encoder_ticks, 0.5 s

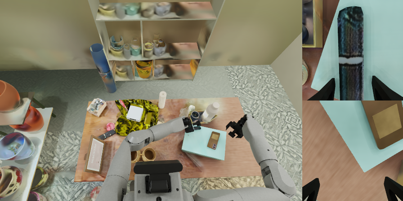R joints -21 -80 37 77 10 45 78, 459 -649 222, -15 10 -98, 77 63 -5, 88. L joints 62 -8 -95 -53 40 43 29, 541 -344 119, 3 -42 -91, -100 -6 0, 50. Camera 80 36 1452, 50 -3 -87, -4 -100 1
1811,1142,2465,2927,2162,2566,2934,88,2754,1957,962,1446,2500,2542,2377,50

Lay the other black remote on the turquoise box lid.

1811,1142,2465,2927,2162,2566,2934,88,2806,2020,964,1306,2488,2555,2391,72
